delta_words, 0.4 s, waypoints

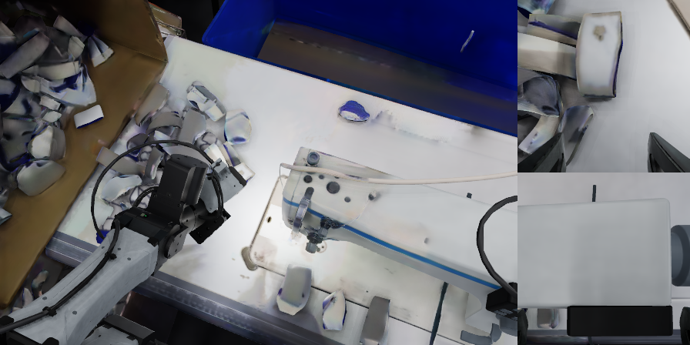R 362 503 104, 16 89 44, 94 0 -35, 98. L -92 750 300, 23 82 53, 68 25 -69, 54. Camera 812, 0 90 43, 100 0 0

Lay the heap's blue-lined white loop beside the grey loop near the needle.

R right 0 open 1 L right 21 up 13 away 27 tipaway 4 cw 5 tipright 4 close 1
